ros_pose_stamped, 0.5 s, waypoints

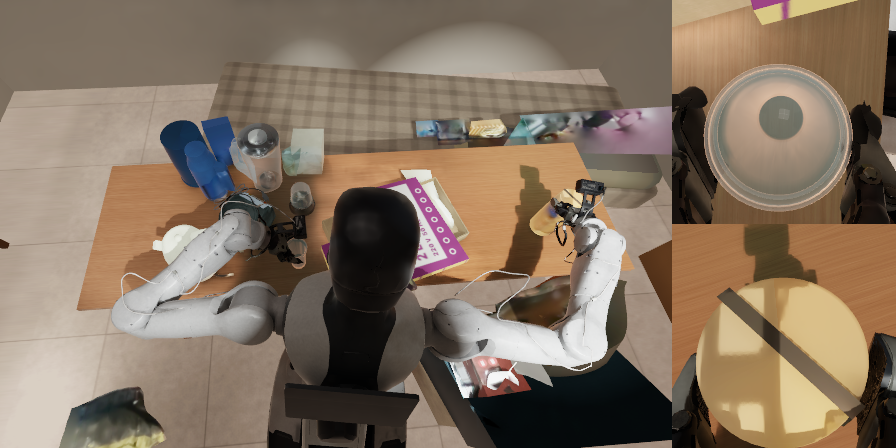R 481 -703 179, 86 -12 -50, -14 -99 0, 91. L 262 181 115, 14 -63 -77, -98 -21 0, 75. Camera -194 46 1203, 46 1 -89, 7 -100 2
right_pose: {position: {x: 0.4810, y: -0.7033, z: 0.1795}, orientation: {x: 0.863, y: -0.059, z: 0.500, w: 0.035}}
right_gripper: {position: 0.0909}
left_pose: {position: {x: 0.2623, y: 0.1811, z: 0.1152}, orientation: {x: 0.731, y: -0.590, z: 0.268, w: 0.214}}
left_gripper: {position: 0.0751}

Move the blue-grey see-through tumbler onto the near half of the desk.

right_pose: {position: {x: 0.4799, y: -0.7041, z: 0.1738}, orientation: {x: 0.865, y: -0.055, z: 0.498, w: 0.032}}
right_gripper: {position: 0.0688}
left_pose: {position: {x: 0.2624, y: 0.1821, z: 0.1127}, orientation: {x: 0.734, y: -0.586, z: 0.269, w: 0.213}}
left_gripper: {position: 0.0616}
